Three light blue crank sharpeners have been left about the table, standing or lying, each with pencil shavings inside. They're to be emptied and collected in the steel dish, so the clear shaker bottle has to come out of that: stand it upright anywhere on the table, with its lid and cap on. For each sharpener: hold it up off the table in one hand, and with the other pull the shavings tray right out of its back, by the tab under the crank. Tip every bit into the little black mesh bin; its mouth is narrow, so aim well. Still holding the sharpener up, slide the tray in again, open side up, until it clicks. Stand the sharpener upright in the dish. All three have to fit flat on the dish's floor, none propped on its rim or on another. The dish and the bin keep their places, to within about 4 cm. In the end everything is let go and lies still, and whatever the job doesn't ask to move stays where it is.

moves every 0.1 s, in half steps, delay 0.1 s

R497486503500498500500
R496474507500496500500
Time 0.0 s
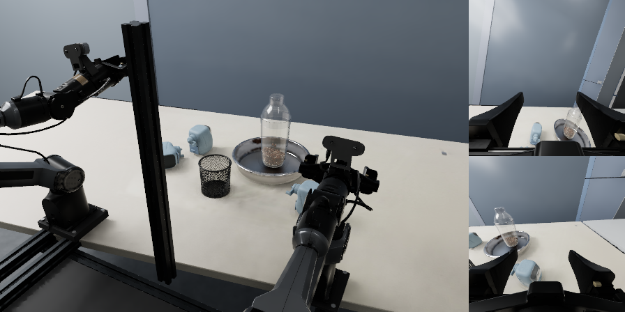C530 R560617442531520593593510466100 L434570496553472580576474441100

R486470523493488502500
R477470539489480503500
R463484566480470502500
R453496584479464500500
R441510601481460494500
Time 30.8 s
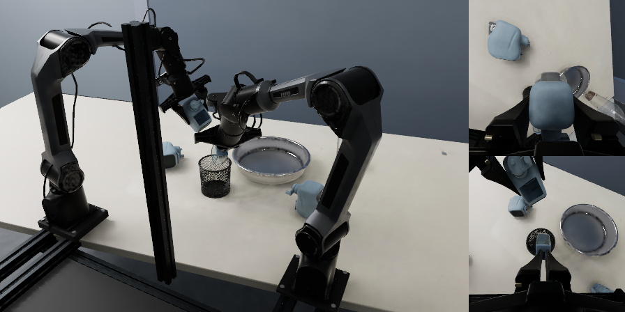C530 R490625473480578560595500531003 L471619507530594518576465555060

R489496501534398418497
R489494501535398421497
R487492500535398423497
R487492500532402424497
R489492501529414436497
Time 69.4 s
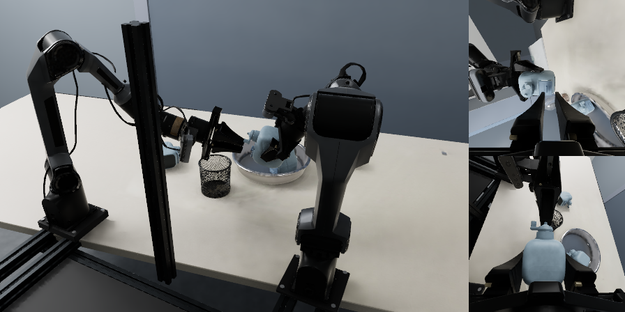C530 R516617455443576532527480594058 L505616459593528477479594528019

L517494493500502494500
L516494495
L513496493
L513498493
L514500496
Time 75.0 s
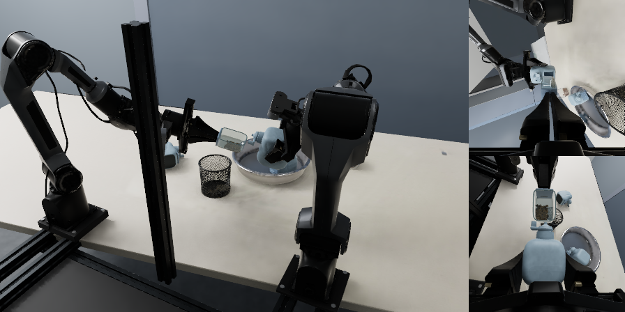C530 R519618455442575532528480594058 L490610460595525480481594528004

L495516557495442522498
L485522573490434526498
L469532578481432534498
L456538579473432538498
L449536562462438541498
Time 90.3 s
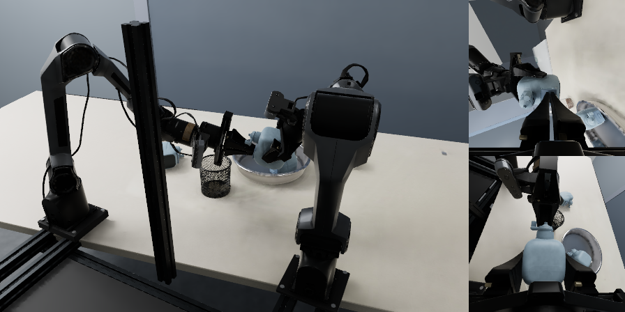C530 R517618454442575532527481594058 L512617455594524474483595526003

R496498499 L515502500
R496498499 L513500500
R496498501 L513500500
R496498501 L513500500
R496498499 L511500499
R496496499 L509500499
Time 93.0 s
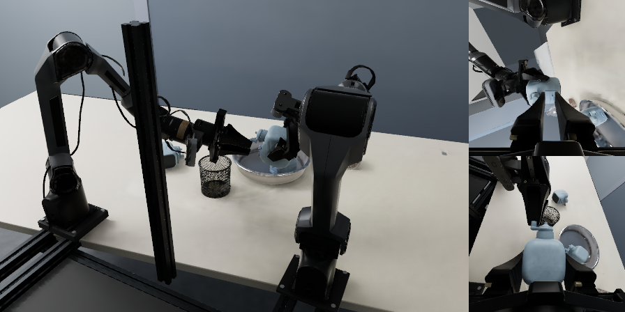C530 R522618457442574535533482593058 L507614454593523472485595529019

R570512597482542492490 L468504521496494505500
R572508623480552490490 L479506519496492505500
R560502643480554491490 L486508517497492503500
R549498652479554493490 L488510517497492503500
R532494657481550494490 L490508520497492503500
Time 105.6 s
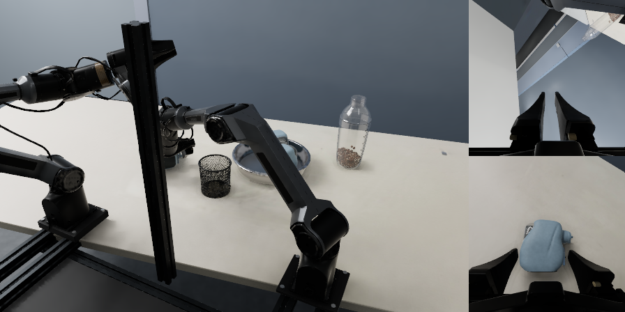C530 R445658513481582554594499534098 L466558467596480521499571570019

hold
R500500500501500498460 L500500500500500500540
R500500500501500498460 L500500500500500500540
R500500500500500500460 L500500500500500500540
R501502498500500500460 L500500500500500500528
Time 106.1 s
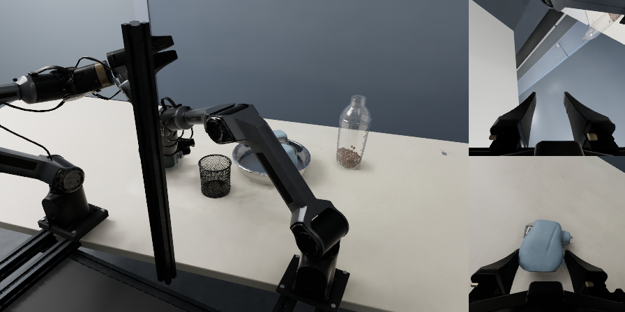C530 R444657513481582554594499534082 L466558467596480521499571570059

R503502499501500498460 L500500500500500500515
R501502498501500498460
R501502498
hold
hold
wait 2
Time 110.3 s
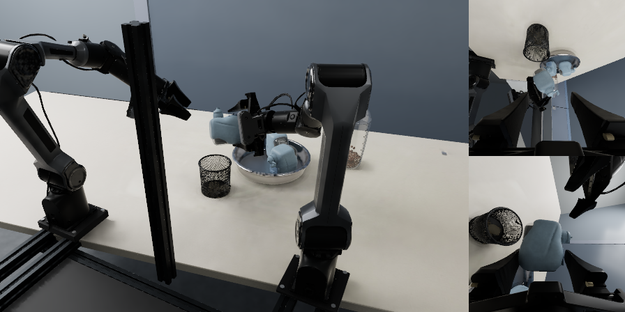C530 R496619490428539557488412546082 L469605488576565505487508599080

R499494502 L534492504434478477500
L536500499462488486500
L533504494480496491500
L524500489494500494500
L516498490
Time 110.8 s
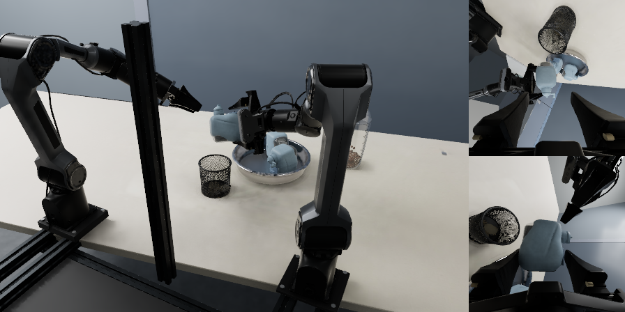C530 R496617490428538558490411545082 L475605490582557495476542587080

L507496490
L506498489
L504500489
L504500489
L504500489
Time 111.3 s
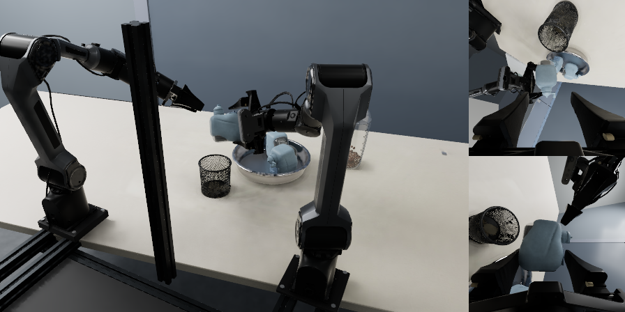C530 R496617490428538558490411545082 L476605491583556496475543587080

L501502490
L500502492
L500500494
L499498496
hold
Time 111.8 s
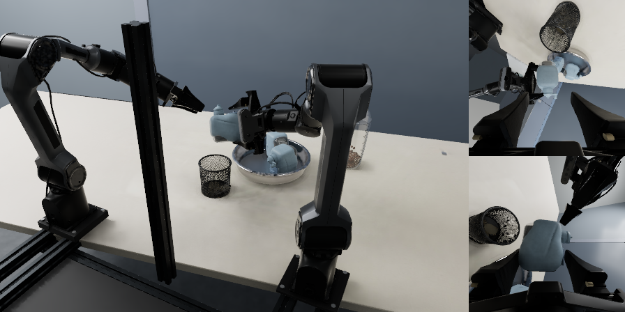C530 R496617490428538558490411545082 L476605490583555495476543587080

hold
hold
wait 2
L521516498497502497500
L543534497494506492500
L555542498495504494500
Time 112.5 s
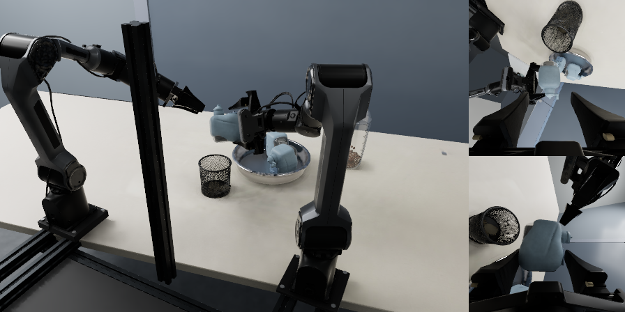C530 R496617490428538558490411545082 L478606488584554493479545587080

L558544503
L553538506
L546532506
L540528506
L534522506
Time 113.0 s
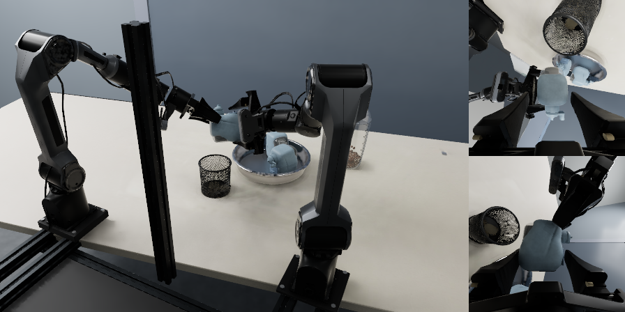C530 R496617490428538558490411545082 L487613487585552490482547586080

L522514509
L520510510
L519508512
L520508510
L520508510
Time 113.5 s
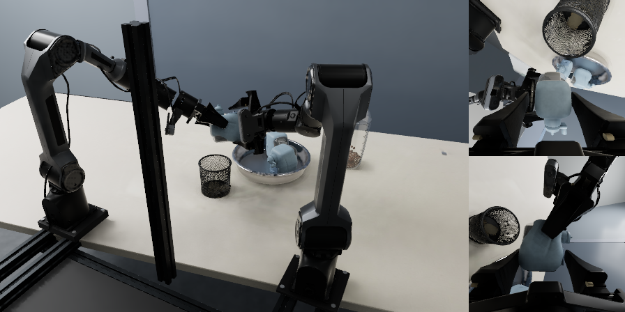C530 R496617490428538558490411545082 L492616486585552490481547586080

L522510511
L522508511
L515506511
L510502509
L507500511
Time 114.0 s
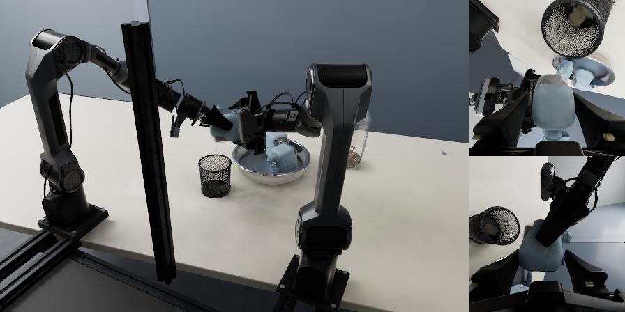C530 R496617490428538558490411545082 L495618486584553490481547586080

L505500510
L505500510
L505500510
L506500508
L503502505
hold
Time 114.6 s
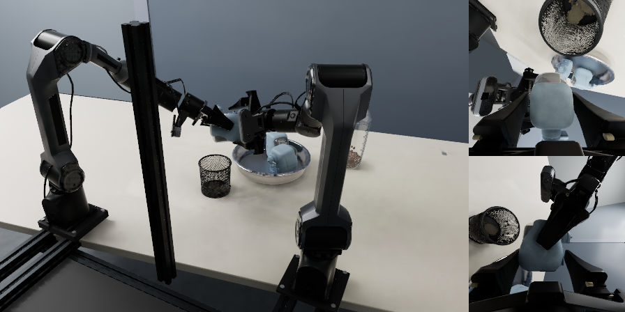C530 R496617490428538558490411545082 L495618487585553491480546586080

hold
hold
hold
L500500500498500499460
L500500500500500500460
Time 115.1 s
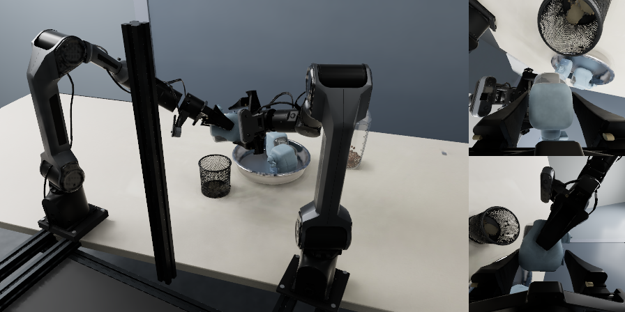C530 R496617490428538558490411545082 L495618487584553491480546587080

L500500500500500500460
L499500502500500500460
L499500502500500500460
L499500502500500500460
hold
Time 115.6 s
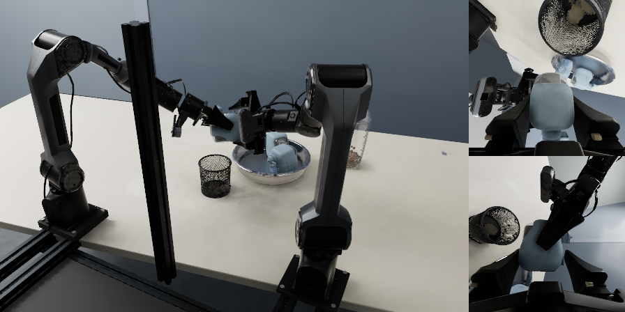C530 R496617490428538558490411545082 L496618487585553491481546586060

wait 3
R500500500499498502518
R500500500499498502518
R498498499499498502515
L500496500
R501504503 L500494500
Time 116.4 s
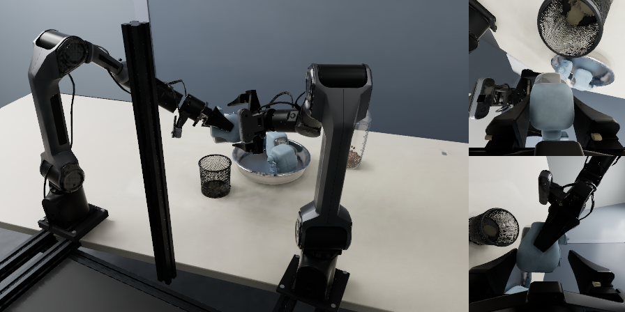C530 R495617490427537558490411544098 L496619487584553491480547586060

R501504503 L501494498
L501494498
R510500495 L501496498
R519496487 L500496500
R528490477 L500496500
R530486470499500497500 L500496500
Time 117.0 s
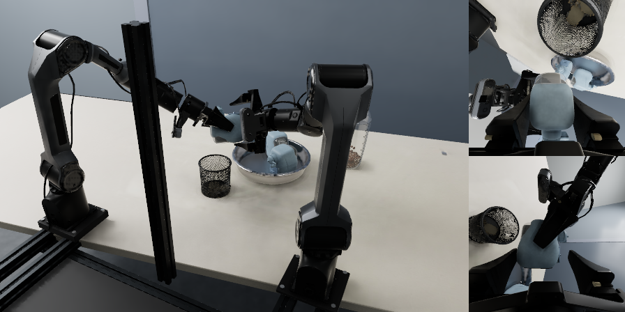C530 R497616490427537558491411545098 L496619487584553491480547586060

R524492472
R519496472
R517498474
R516498476
R514500477
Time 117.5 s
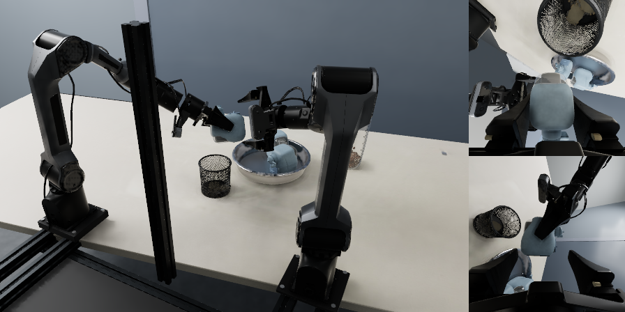C530 R502613487428537559490411544098 L496618487584553491481546586060

R513500479
R512500481
R510500480
R508502482
R505504485
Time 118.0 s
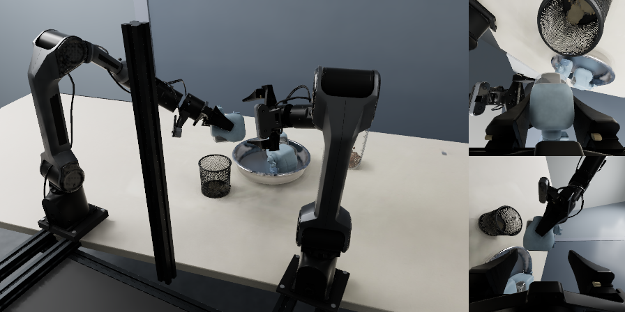C530 R505611484428537559490411544098 L496618487584553491481546586060

R502506488
R499508491
R499508491
R499508491
R498506493
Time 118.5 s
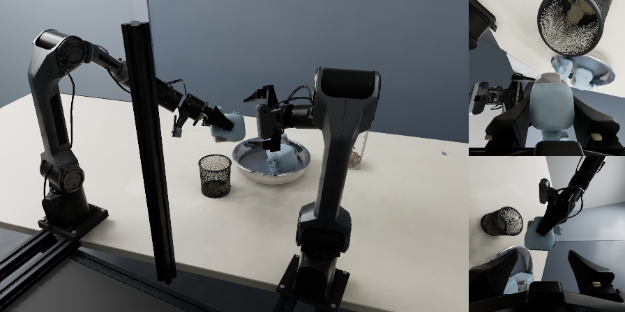C530 R506611483428537558490411545098 L496618487584553491481546586060

R499502496
hold
hold
hold
hold
R500486500501502503460 L493500508506502502490
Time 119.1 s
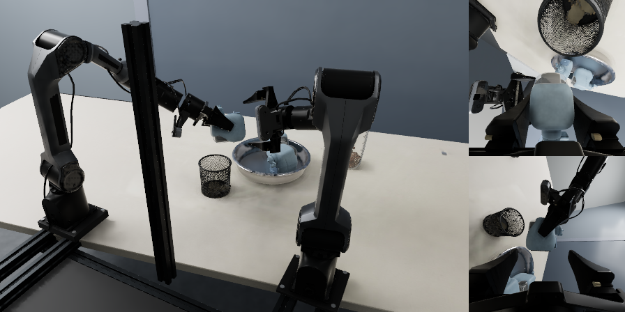C530 R505612482428537558490411545098 L496618487584553491481546586060

R499472497501504503460 L487498515514506502490
R490462491491514510460 L474502530527514506490
R484458484482526517460 L464506541541522511490
R482470484466542529465 L451512543555534519490
R485482487456556539482 L443520543564544524490
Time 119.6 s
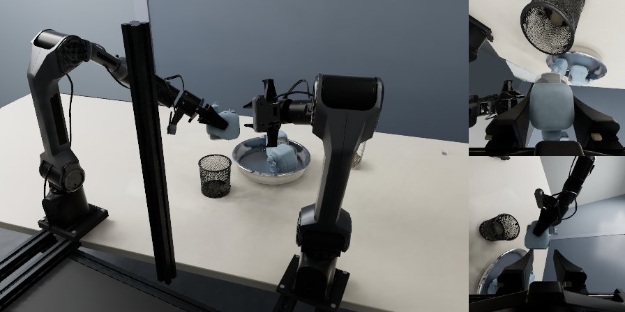C530 R504605480430536562499413549030 L491618492582557492487532594060

R499488497447570557495 L434526538571556533490
R510490507443580568500 L428528534577566541490
R519490514439584579500 L430522530579572548490
R524488518440584584500 L432514531578576552490
R520488517441582588500 L443500528574570551490
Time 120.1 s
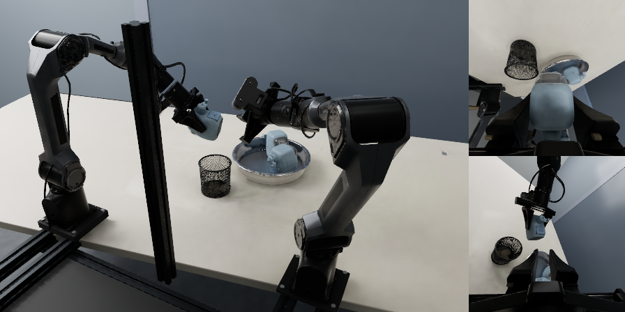C530 R502602479449537577556446563019 L478621499562578495527485595060

R516486516443580589500 L456486526569564549490
R502480513444578591500 L473478519559552539490
R491482510444576591500 L484470516551542533490
R467490504440574592500 L496476513540530521490
R449500501438570590500 L502484513529522513490
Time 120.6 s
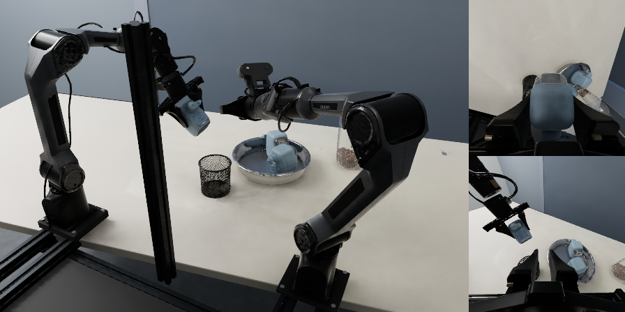C530 R502600481468544584595515528019 L470618502537593509567467567060

R425508499438566585500 L505492512519514506490
R408514500439562579500 L505494510511508504490
R406522512449548562500 L505494510508504500490
R413530525460536546500 L508494509507504498490
R434538538475522526500 L508496509507502498490
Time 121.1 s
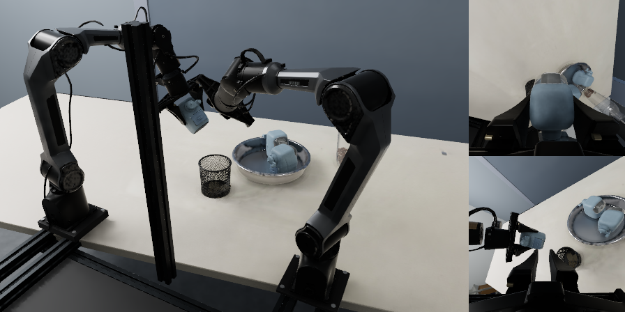C530 R486601482474559576572565474019 L469617502533594513573466560060

R451544548486512512500 L508496509507502498490
R470536541492504504500 L508496509507502498490
R478524535 L506496508
R487508521 L504496508
R489498513 L503498505
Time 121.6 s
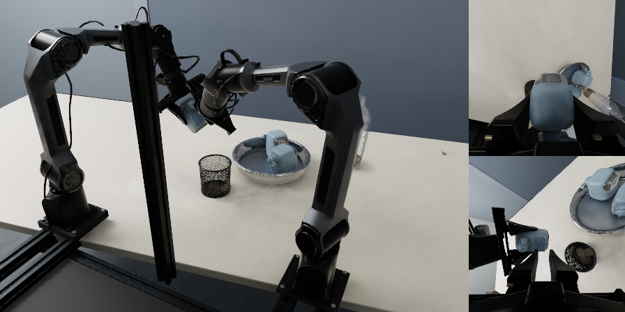C530 R479610489475565572564567462019 L470617503533593515573465558060

R491496508
R494496506
R494496506
R494496506
R494496505
R497498503
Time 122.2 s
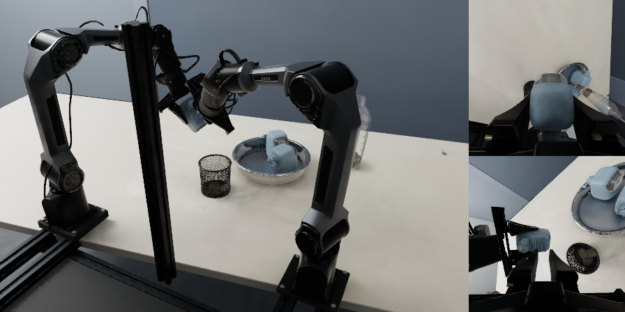C530 R478609490475564572563568462019 L470616503534593516573464558060

hold
hold
hold
hold
R495504509500500506500
R491510516499500510500
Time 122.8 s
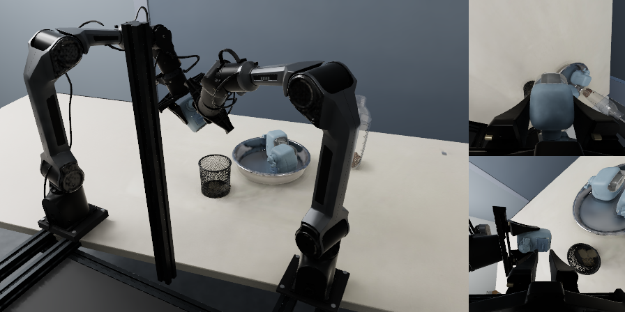C530 R478609491474564572564568463019 L470616503534593516573464558060

R491510516500500508500
R491510514
R492510512
R493506510
R494506511
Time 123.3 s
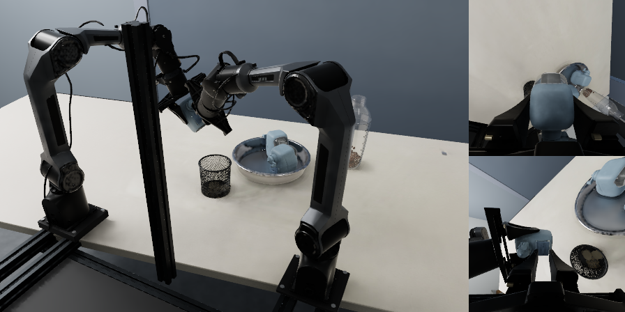C530 R477611493473564572561569462019 L470616503534593516573464558060

R494506511
R494504511
R495504509
R495504509
R498502508
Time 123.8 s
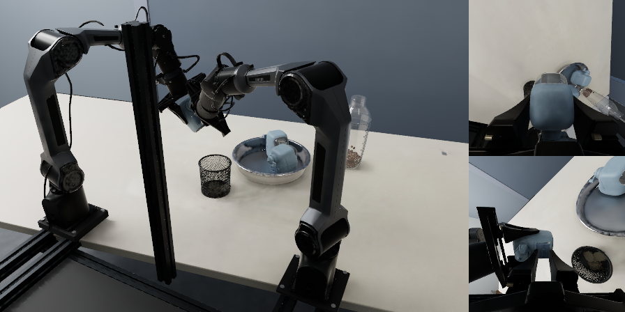C530 R476613495472564572561569462019 L470616503534593516573464558060

R498500506
hold
hold
hold
R499498502501498503481
R497498501503498503481
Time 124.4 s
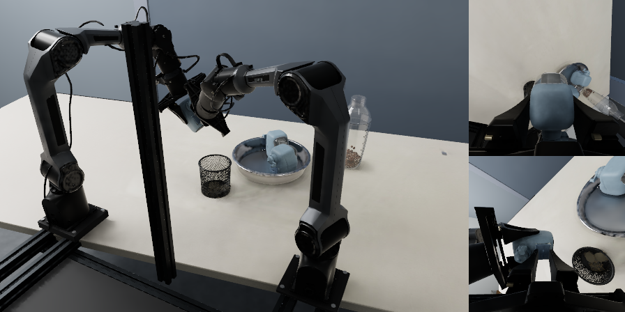C530 R475614496472564572561570462019 L470616504533593516573464558060

R500500500502498501494
hold
R499500497
R499500497498500499500
R499494496 L499502502
R500490494 L498504506
R501484490 L495506509501498503490
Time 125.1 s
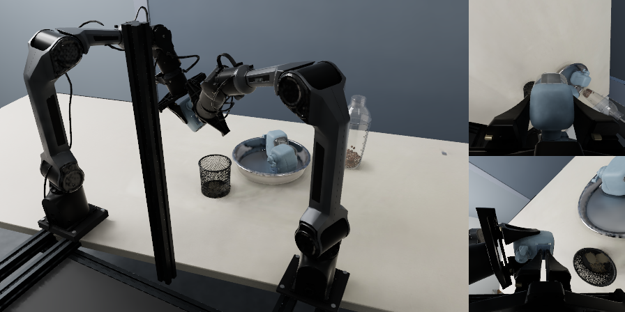C530 R475613496471563572561570463003 L470616504533593516573464558060

R505476485 L494508513
R510472476 L496508513
R512466468 L496508511
R517460459 L494510513
R516456450501500503497 L489514515501498503490
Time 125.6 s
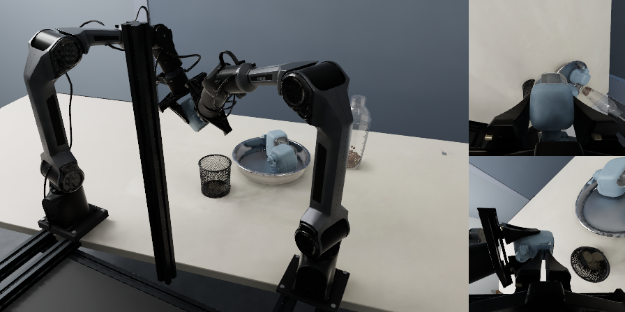C530 R477611494472564572561569462003 L471616503535592516573463557060

R512466462 L488514513
R510476468 L491514510
R510480469 L492514504
R510480468500500500497 L494512500
R508484475 L496508501
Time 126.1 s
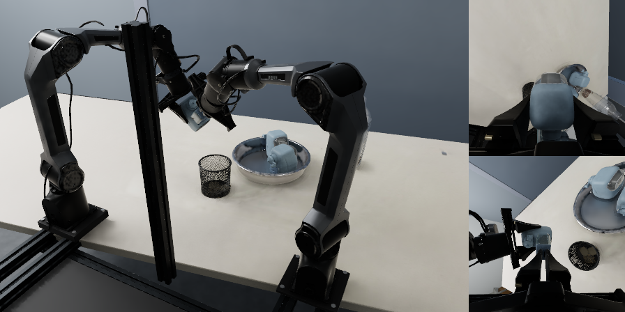C530 R479605488471562573561570463003 L470617505534593517573463557060

R507486477 L497506501497502501490
R509486480 L497504501
R509486480
R510492482
R510496480 L501496496
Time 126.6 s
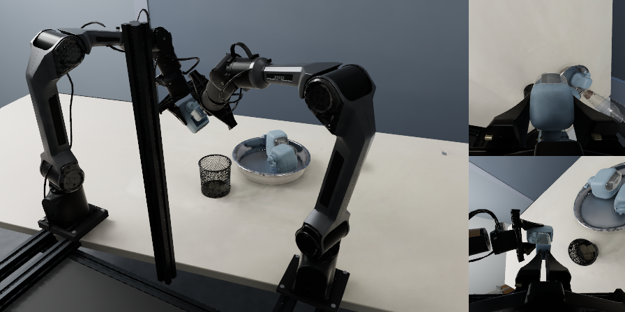C530 R480602485470561573560572465003 L469618506533593516574464557060

R511496478 L501496496
R510498482 L501496496
R510500488 L501496498
R507502490 L503496499
R507502492 L503498499
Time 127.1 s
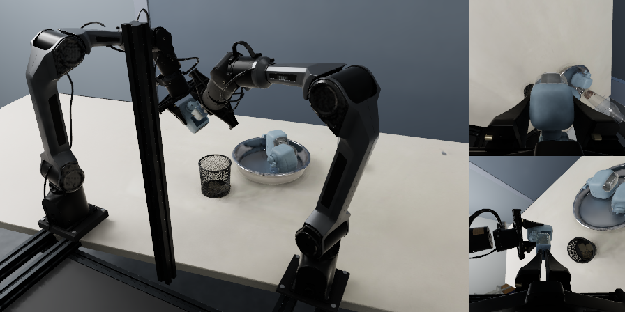C530 R480601483470561573560572465003 L469618506533593516574464557060

R507502492
R507502492
R506502494
R503500497
hold
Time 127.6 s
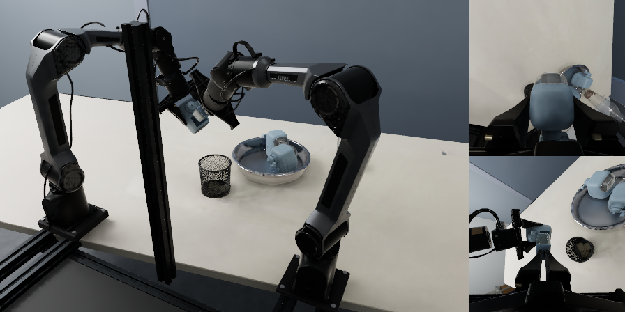C530 R481601482471562573560571464003 L469618505533593516574464557060

hold
hold
hold
R505496491
R510494480498502499497
R522518469488506498497
